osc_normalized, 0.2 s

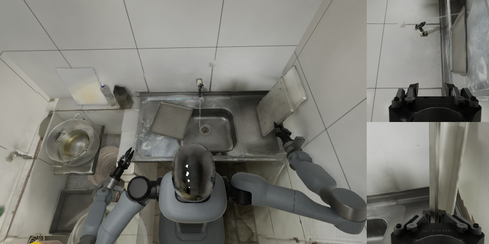R 435 -533 180, 94 6 -34, 0 -99 -16, 13. L 275 355 144, 91 -42 0, 0 0 -100, 49. Camera -172 15 1266, 50 2 -87, 0 -100 -2

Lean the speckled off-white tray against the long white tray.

[0.000, -0.002, -0.036, 0.000, 0.000, 0.000, 1.00, 0.000, 0.000, 0.000, 0.000, 0.000, 0.000, 0.02]
